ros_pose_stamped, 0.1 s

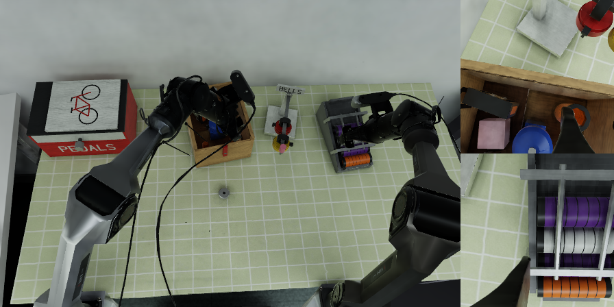R 404 -406 106, 30 5 -95, 15 -99 0, 100. L 435 -76 149, 19 -49 -85, -93 -36 0, 36. Camera -1 -7 909, 41 -6 -91, -5 -100 4
right_pose: {position: {x: 0.4036, y: -0.4064, z: 0.1065}, orientation: {x: -0.985, y: -0.075, z: -0.153, w: 0.012}}
right_gripper: {position: 0.0999}
left_pose: {position: {x: 0.4347, y: -0.0757, z: 0.1491}, orientation: {x: 0.793, y: -0.545, z: 0.226, w: 0.153}}
left_gripper: {position: 0.0355}

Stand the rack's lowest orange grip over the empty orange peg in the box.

right_pose: {position: {x: 0.3807, y: -0.4093, z: 0.0970}, orientation: {x: -0.986, y: -0.072, z: -0.146, w: 0.013}}
right_gripper: {position: 0.1004}
left_pose: {position: {x: 0.4346, y: -0.0759, z: 0.1493}, orientation: {x: 0.794, y: -0.544, z: 0.226, w: 0.153}}
left_gripper: {position: 0.0347}
